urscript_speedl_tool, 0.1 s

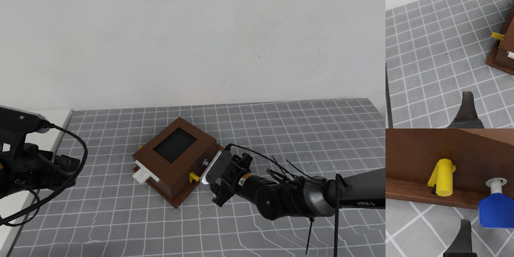R 54 524 297, -39 67 63, 62 -31 72, 58. L -256 331 217, 5 76 65, 96 15 -24, 45. Camera 597, -2 75 66, 100 3 0

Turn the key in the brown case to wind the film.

speedl(in_tool([0.000, 0.000, 0.000, 0.01, -0.02, 0.01]), a=5) # right
rq_move(105) # right
speedl(in_tool([0.000, 0.000, 0.000, 0.00, 0.00, 0.00]), a=5) # left
rq_move(139) # left
